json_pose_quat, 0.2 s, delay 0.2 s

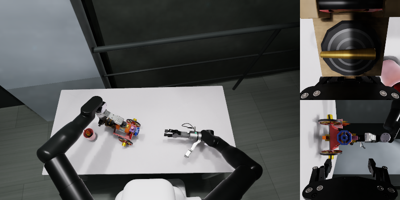R 406 -123 138, 16 99 0, -1 0 100, 67. L 523 267 99, 3 5 -100, -91 42 0, 14. Camera 50 -2 1277, 46 -3 -89, -6 -100 0
{"right": {"position": [0.406, -0.123, 0.138], "rotation": [0.058, 0.054, 0.704, 0.706], "gripper": 0.067}, "left": {"position": [0.523, 0.267, 0.099], "rotation": [0.025, -0.538, 0.843, 0.013], "gripper": 0.014}}

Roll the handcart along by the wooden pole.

{"right": {"rotation": [0.058, 0.055, 0.703, 0.706]}, "left": {"position": [0.555, 0.310, 0.098], "rotation": [0.025, -0.517, 0.856, 0.013], "gripper": 0.000}}
